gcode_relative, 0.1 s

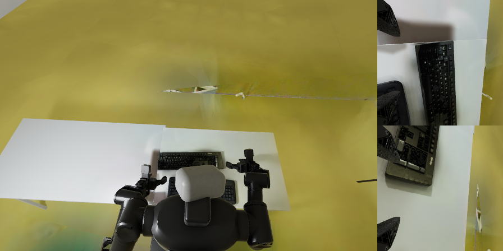R 470 -272 104, 61 33 -72, 32 -93 -16, 92. L 344 222 97, 64 -26 -72, -17 -97 19, 92. Camera -111 40 1378, 56 0 -83, 4 -100 3

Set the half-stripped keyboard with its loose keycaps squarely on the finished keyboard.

T1 G91 G1 X-1.3 Y9.9 Z-5.2 A0.8 B2.3 C0.5 S92.4
T2 G91 G1 X13.0 Y-1.5 Z-4.4 A-1.4 B2.2 C-0.3 S92.4
